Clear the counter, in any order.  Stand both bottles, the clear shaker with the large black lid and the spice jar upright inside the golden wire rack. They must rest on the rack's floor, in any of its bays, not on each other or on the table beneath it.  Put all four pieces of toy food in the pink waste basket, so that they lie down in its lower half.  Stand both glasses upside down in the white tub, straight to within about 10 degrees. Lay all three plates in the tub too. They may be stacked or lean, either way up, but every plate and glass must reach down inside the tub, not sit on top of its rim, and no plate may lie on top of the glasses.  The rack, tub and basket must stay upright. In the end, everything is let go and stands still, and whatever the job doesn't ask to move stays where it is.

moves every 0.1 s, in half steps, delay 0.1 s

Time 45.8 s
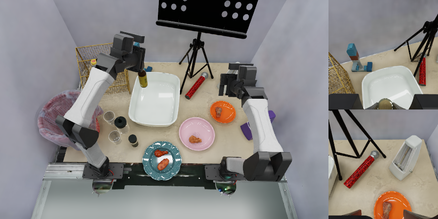C561 R577681375501566575600501498074 L473657393532558575593496464023

L395452488512480499490
L397454484510480499490
L395458482510480501490
L397460482510482501490
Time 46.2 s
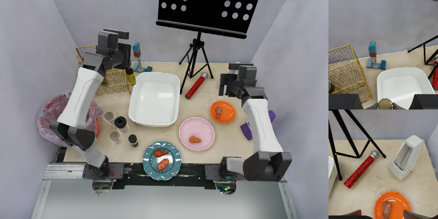C561 R577681375501566575600501498074 L456655395521558579597496477023

L403462482510484501490
L403462480510484501490
L403464480508484502490
L407466479508484502490
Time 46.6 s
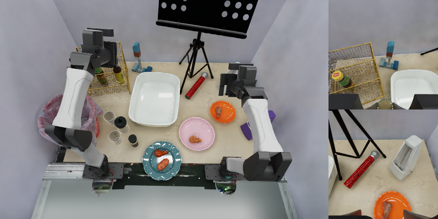C561 R577681375501566575600501498074 L441653396512558580599496488023

L405462479510484503490
L407458481512484503490
L409456479512484503490
L409454481514484503490
